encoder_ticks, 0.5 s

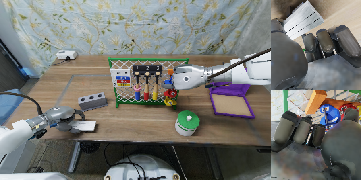R joints -61 -67 3 -129 -96 46 -18, 459 -137 213, 77 9 -63, -4 -98 -20, 68, tips -63 -122 237, -62 -206 238, -22 -139 139, -2 -145 134, 13 -153 126. L joints 91 36 -23 -106 44 -36 -18, 357 308 30, -2 -27 -96, 100 -5 0, 46, tips -56 143 219, -58 204 220, -21 151 135, -3 156 125, 14 163 110. Camera 24 20 630, 69 2 -73, 1 -100 -2
1351,1287,2088,582,961,2567,1841,68,-63,-122,237,-62,-206,238,-22,-139,139,-2,-145,134,13,-153,126,3080,2453,1786,846,2552,1641,1843,46,-56,143,219,-58,204,220,-21,151,135,-3,156,125,14,163,110

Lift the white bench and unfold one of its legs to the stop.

1210,1296,2203,491,917,2536,1747,76,-64,-119,236,-64,-209,238,-22,-139,139,-2,-145,134,13,-153,126,3032,2537,1802,890,2166,1616,1649,0,-56,143,219,-58,204,220,-21,151,135,-3,156,125,14,163,110
